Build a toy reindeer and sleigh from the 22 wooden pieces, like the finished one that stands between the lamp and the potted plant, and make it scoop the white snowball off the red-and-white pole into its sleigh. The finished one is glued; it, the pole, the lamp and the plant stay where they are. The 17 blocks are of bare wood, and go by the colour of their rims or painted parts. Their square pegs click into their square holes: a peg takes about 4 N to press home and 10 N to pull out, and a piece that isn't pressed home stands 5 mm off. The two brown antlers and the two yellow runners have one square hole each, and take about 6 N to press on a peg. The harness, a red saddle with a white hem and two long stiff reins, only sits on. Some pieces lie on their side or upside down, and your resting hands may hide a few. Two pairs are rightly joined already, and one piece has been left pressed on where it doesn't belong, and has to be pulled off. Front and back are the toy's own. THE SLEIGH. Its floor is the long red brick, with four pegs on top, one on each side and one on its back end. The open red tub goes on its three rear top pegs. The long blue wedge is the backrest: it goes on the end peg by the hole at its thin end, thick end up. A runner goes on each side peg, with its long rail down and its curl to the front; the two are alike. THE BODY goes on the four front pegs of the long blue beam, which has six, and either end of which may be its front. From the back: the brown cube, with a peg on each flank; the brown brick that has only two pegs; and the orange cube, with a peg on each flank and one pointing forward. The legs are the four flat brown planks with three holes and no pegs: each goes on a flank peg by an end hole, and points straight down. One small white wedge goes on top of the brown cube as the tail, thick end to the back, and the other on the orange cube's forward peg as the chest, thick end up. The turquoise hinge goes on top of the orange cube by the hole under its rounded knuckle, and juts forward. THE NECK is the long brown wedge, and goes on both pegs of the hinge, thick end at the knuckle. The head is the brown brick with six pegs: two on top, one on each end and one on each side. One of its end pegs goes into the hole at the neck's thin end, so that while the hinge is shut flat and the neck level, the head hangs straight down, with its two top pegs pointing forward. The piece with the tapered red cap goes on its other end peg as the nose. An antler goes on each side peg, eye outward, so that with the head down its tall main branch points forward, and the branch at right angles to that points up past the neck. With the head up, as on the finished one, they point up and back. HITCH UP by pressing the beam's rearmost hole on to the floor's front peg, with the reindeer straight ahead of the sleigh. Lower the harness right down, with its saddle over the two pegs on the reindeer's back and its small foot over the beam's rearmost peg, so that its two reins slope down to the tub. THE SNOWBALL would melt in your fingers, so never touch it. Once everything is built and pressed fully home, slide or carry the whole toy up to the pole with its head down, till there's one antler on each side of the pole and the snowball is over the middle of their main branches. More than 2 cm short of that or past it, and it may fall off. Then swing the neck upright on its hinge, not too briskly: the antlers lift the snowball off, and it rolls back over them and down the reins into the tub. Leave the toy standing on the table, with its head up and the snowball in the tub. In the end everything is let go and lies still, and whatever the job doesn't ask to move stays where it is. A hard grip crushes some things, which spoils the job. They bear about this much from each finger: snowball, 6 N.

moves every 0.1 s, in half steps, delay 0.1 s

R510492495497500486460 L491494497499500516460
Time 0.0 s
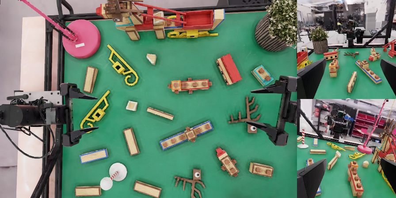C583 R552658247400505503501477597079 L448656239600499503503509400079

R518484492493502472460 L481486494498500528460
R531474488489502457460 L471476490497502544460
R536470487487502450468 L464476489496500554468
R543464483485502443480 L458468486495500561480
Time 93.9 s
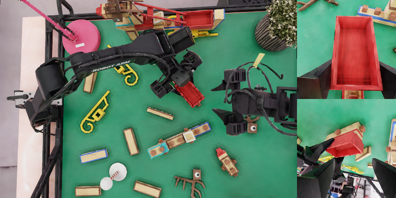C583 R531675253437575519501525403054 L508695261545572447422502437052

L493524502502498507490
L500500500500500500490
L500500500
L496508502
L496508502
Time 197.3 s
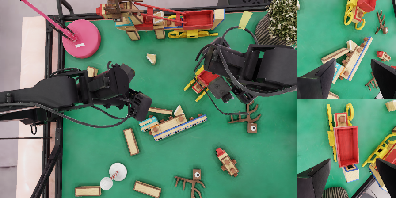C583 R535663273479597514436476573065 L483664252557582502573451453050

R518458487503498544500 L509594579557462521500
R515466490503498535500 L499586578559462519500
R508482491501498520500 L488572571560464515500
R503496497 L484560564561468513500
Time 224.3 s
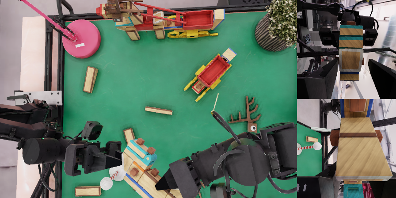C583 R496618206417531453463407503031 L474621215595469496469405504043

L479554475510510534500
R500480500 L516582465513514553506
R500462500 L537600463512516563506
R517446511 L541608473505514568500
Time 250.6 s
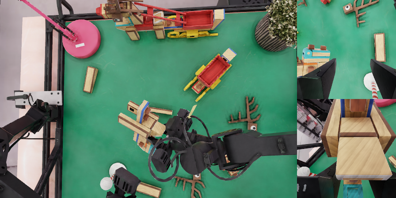C583 R484663229409541510535560572031 L474665184539591510467525409049

L525604423468492520500
L524602448479494513500
L520594467486496509500
L516578485493498504500
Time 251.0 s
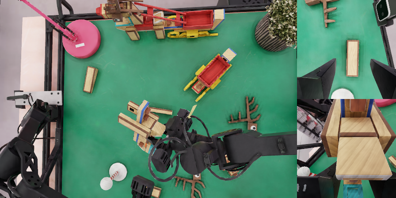C583 R484663229409541510535560572031 L478684171528596494470502405049

L512564492
L504536498
L501512499
hold
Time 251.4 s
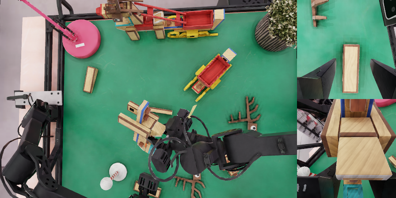C583 R484663229409541510535560572031 L480694169526596492471500404049

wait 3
L504514501
L508530500500500503500
L511540500
L511538497
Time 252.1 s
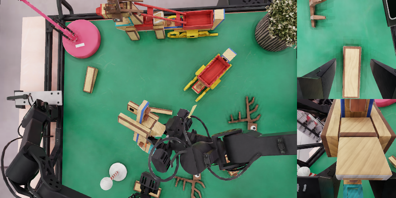C583 R484663229409541510535560572031 L481698169526596492471500404049

L508530497
L506524500
L503514500
L501508501
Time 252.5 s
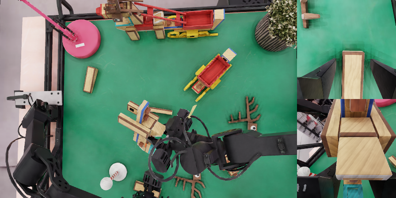C583 R484663229409541510535560572031 L483703169525596492471500404049

L501504499500500500468
L500502500500500500468
L500502500500500500479
L500502500500500500487
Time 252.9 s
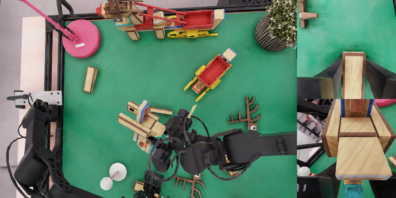C583 R484662229409541510535560572031 L483704169525596492471499404031

L500502500500500500487
L500500500500500500487
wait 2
R504506487493500502490 L500474503
R506512476489498506490 L499448504501500499490
R512518467483498509490 L502422524517504491490
R513520466482496508490 L502408545532506483490
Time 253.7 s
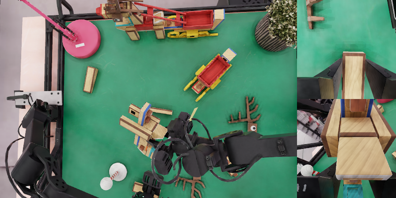C583 R485664226408539508533565569031 L483698170526596494471501404031

R518522460481496509490 L501402564546508477490
R521524457478494509490 L500400568550508476490
R524522459478494509490 L500412565546508477490
R523518464479496508490 L499426562539506482490
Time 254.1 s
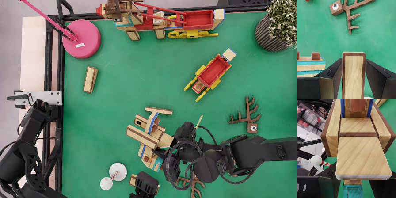C583 R488668218406533500526576560031 L483680182540589520468534412031

R523516469480496506490 L503460555531504488490
R520514472483496506490 L506486549522504491490
R519512477485496505490 L504500528511502497490
R519510479486496503490 L503500508
